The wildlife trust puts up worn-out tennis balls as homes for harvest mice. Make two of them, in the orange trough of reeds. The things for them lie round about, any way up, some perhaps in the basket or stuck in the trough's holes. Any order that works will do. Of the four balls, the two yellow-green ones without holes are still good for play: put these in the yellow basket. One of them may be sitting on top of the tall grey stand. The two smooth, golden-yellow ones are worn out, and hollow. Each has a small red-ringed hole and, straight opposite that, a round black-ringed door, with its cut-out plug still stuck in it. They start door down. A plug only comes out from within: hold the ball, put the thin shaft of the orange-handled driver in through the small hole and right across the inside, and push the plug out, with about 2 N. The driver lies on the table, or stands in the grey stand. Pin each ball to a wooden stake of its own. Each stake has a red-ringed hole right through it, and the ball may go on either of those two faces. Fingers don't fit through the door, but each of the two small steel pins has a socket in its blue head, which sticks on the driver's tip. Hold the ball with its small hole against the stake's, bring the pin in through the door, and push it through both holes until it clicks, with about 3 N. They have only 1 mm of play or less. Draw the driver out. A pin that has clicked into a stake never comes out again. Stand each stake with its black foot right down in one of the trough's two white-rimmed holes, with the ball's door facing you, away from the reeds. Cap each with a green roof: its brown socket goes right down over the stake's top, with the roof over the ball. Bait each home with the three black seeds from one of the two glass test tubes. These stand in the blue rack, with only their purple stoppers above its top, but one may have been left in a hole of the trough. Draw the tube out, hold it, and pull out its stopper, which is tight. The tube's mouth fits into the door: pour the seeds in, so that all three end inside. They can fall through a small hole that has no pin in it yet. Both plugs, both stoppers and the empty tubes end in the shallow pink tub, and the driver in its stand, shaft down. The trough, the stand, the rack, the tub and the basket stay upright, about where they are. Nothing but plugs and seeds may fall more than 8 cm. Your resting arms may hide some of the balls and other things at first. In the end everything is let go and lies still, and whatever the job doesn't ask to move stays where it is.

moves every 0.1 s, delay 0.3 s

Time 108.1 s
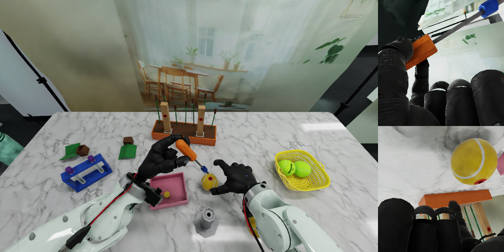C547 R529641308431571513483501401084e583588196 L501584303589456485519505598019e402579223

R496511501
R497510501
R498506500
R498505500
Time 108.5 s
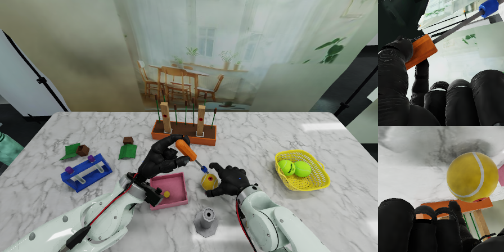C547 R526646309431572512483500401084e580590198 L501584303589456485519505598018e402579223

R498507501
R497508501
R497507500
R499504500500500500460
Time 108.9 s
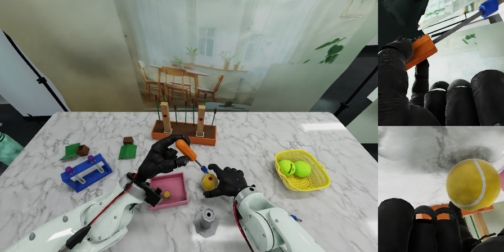C547 R525649309431572512483500401084e579590198 L501584303589456485519505598018e402579223

R500502500500500500460
R501501500500500500460
R501501500499500500460
R501501500499500500460
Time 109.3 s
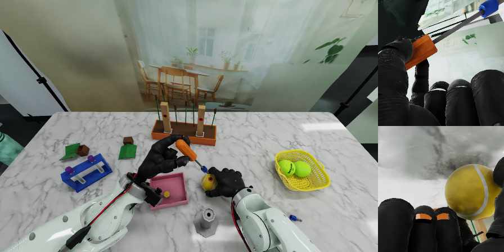C547 R524651309431572512483500401060e578591199 L501584303589456485519505598018e402579223

R501501500500500500460
hold
hold
hold
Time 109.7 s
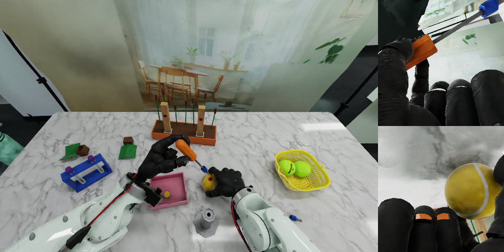C547 R524650309431572512483500401060e578591199 L501584303589456485519505598018e402579223

hold
R500486499 L499502496506501503490
R500471499 L498505492512501506490
R499475502 L496506497508500504490
R501475497496500503490 L496505497507500503490
R503470489489500505490 L497506494510501505490
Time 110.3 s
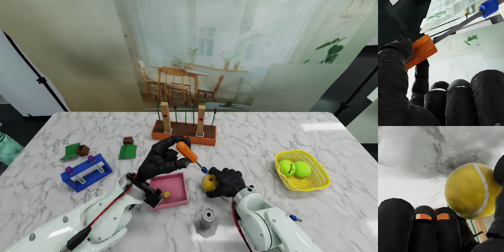C547 R524648308431572511483499401060e579590198 L502584301589460481520499598018e402579223

R503467494493500505490 L497506496508501504490
R503469492492499504490 L497506496509500505490
R504469485488498505490 L497505495511500506490
R504472491492498504490 L496504497508500504490
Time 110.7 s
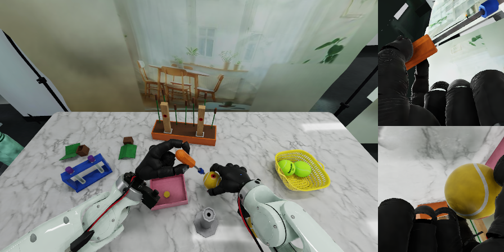C547 R525638306428569504484488402060e582589197 L501585298591468475522487597018e403579223

R505474489491498503490 L496506496508501504490
R505471484487498503490 L496507493511501505490
R505473490492498502490 L497506496508500504490
R504473490492498502490 L497505496508500504490
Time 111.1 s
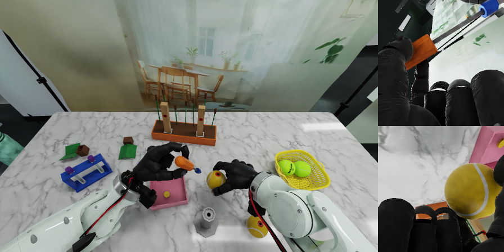C547 R526628299424564490488471405060e586587198 L500587296593478469525475594018e403579223

R504471484487497502490 L497506493511501506490
R504474491492498501490 L496505496508501504490
R503473492492498501490 L496505496508501504490
R500469486487497501490 L496507494511500506490
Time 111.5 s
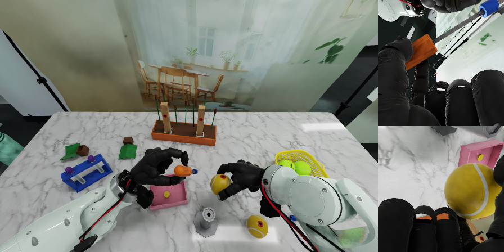C547 R528618292422558476492453412060e590585200 L500589292593489465529463588018e403579223

R501473493492498501490 L496505496508500504490
R497472495492497501490 L496505496508500504490e494494506
R494468492487497500490e517484535 L496506494511501506490e493492507
R495473498492498499490e519481531 L497505495509501505490
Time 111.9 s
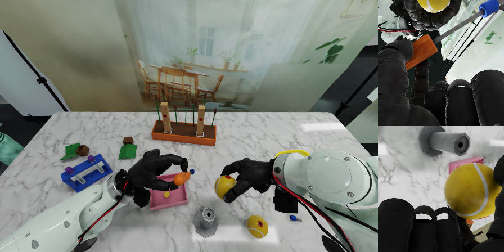C547 R529608286422551464496438422060e594582208 L499590290593501463533453582018e402579223

R492476503491498498490 L497505496509501504490
R483472503486497500490 L496506494511501506490
R485476507491498500490e505480539 L496504497508500504490e493492506
R482487515491499499490e500479541 L496503496509500504490e492490507
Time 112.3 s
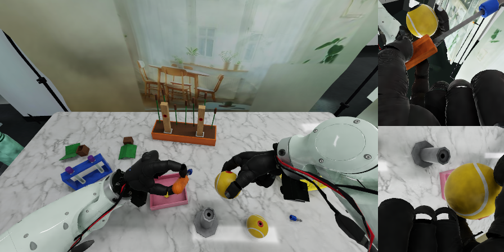C547 R527597283423544453498426433060e599577219 L498592287592512462538444574018e401577224

R478496522487499498490 L498507492512501506490
R479496519490499500490 L498504495509501504490
R480503520490500499490e486486533 L497503495508501504490
R479509524487500499490e482484536 L497504494510501505490
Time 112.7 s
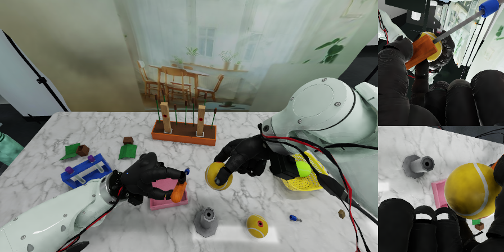C547 R520590287424535444499415448060e598571235 L497594284590524464543437564018e399575226

R483510522490500498490 L497503496509500504490
R483511521489501499490 L497503496509500504490e492490504
R480515524487502500490 L497504494511501505490e491489504
R482515522489502500490e477486525 L497504493510502505490
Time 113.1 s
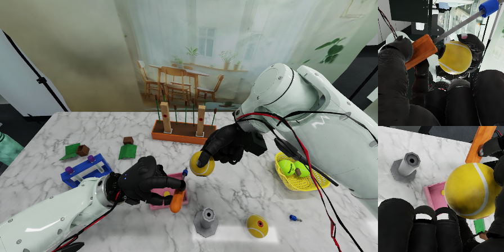C547 R511592295425525439499407464060e590567250 L496596281587534466548432555018e397573226

R483514521489502501490e477483524 L497503494509501504490
R484517526489503500490 L497504494510501505490
R483516523489504500490 L498503494509501505490
R490507512494502500490 L497504492512501506490
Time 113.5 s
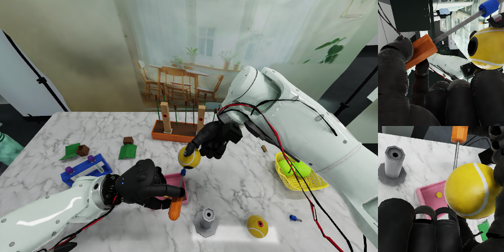C547 R504598303423513437499402481060e579563260 L495598279584544470553428544018e394570227

R497501504 L496507489517502507490
Re506490504 L495507489518502507490
Re508488505 L496506489517502508490
R504502501 L496506488517502508490
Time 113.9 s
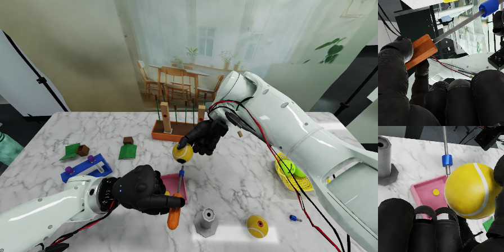C547 R499603310421506439499400492060e569560266 L494600275579556477561426530018e392568226

L495507488517502508490
L495510489514502507490
L495511491511501505490
Re506489504 L497508494507500503490
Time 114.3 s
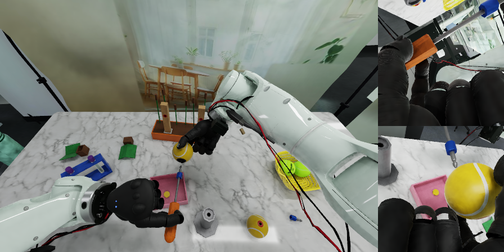C547 R499602310421506439499400492060e570557267 L493603271572569492570429508018e388564224

Re506488504 L499503501
R503503501 L500501506
L500500508
L500500508
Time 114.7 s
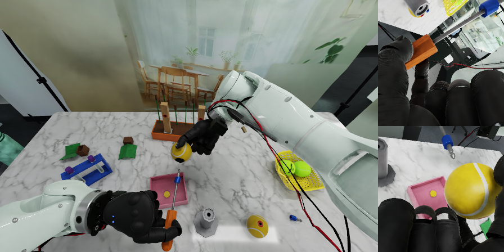C547 R498602310421505439500400492060e571556268 L492606268567574501574433498018e386561222

L500500509
Re504490503 L500500509
Re505490503 L500500506
R504502501 L499500503
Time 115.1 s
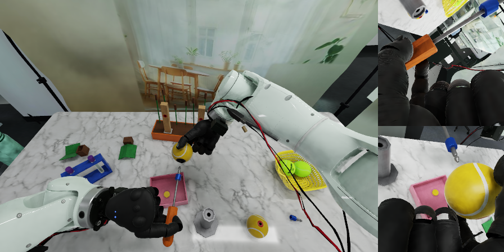C547 R499603310421506439499400492060e572554268 L492606271567574501574433498018e387562224

L499500502
hold
hold
hold
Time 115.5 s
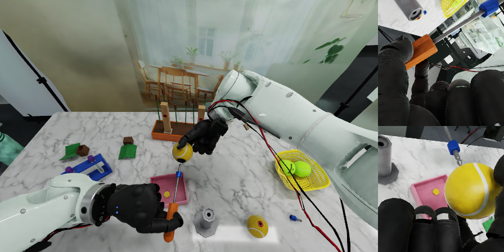C547 R499603311421507439498400491060e572552269 L492606272567574501574433498018e388563225

hold
hold
hold
hold
